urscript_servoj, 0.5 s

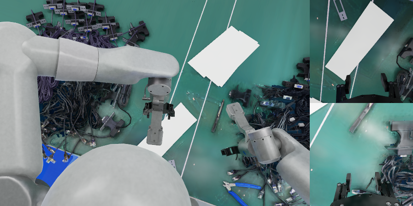R joints 68 63 -96 -111 98 56 -25, 354 -219 68, 14 11 -98, 60 -80 0, 48. L joints -102 23 119 -95 -11 -10 -65, 363 58 158, -7 -3 -100, -25 97 -1, 62. Camera 73 -26 1044, 34 12 -93, 32 -95 0
servoj([1.1785, 1.0950, -1.6714, -1.9309, 1.7022, 0.9695, -0.4353]) # right
rq_move(80) # right
servoj([-1.7805, 0.3933, 2.0769, -1.6651, -0.1850, -0.1659, -1.1270]) # left
rq_move(30) # left

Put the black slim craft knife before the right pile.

servoj([1.1825, 0.9038, -1.6083, -1.7674, 2.2269, 0.7902, -0.9152]) # right
rq_move(115) # right
servoj([-1.8729, 0.3958, 2.1411, -1.5710, -0.2426, -0.3552, -1.1297]) # left
rq_move(10) # left
